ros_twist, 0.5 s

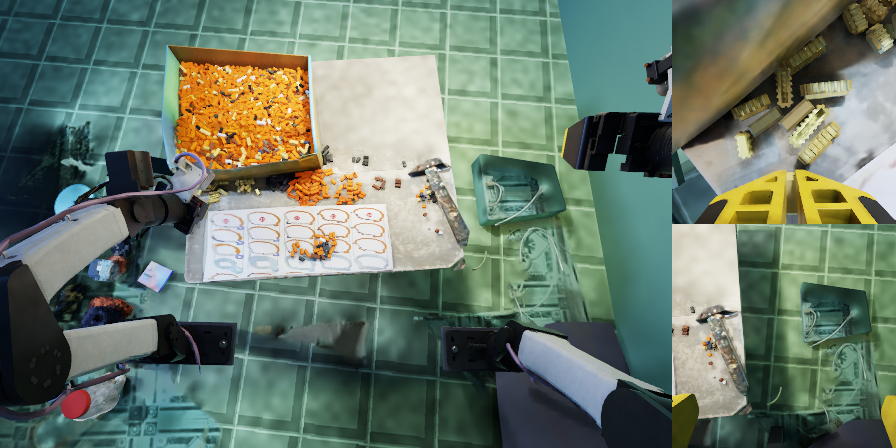R 278 -352 317, 49 -1 -87, -1 -100 0, 94. L 284 304 13, 37 -22 -90, -51 -86 0, 4. Camera 60 -4 725, 25 2 -97, 2 -100 -1

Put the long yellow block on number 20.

right_twist: {linear: {x: 0.000, y: 0.000, z: 0.000}, angular: {x: 0.00, y: 0.00, z: 0.00}}
right_gripper: {position: 0.094}
left_twist: {linear: {x: -0.009, y: -0.011, z: 0.043}, angular: {x: 0.00, y: 0.00, z: 0.00}}
left_gripper: {position: 0.000}
